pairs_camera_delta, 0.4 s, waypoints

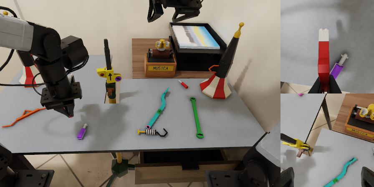R 63 -210 465, -37 21 90, 90 -15 40, 79. L -220 60 527, -1 74 68, 95 -20 23, 8. Camera 465, 3 -75 -66

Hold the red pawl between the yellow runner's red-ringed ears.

R: position x=+0 y=+0 z=+0 rotation rx=+0.0 ry=+0.1 rz=+0.0 grip=+1 | L: position x=+34 y=-15 z=+12 rotation rx=-0.4 ry=+23.3 rz=+22.2 grip=-8
